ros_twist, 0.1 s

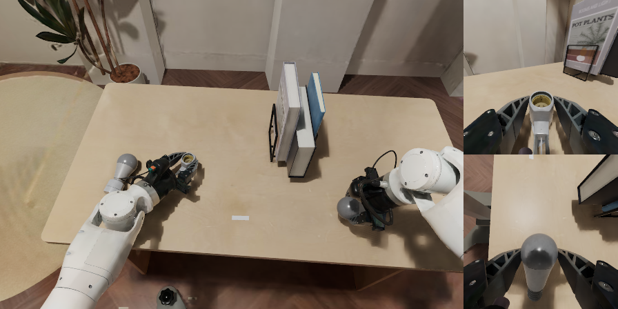R 533 -221 67, 10 29 -95, 99 9 13, 58. L 616 225 48, 87 -42 -26, -43 -90 0, 39. Camera 175 23 770, 55 10 -83, 17 -99 0

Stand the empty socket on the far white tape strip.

right_twist: {linear: {x: 0.011, y: -0.021, z: -0.043}, angular: {x: 0.00, y: 0.00, z: 0.00}}
right_gripper: {position: 0.017}
left_twist: {linear: {x: 0.010, y: 0.021, z: -0.029}, angular: {x: 0.00, y: 0.00, z: 0.00}}
left_gripper: {position: 0.000}
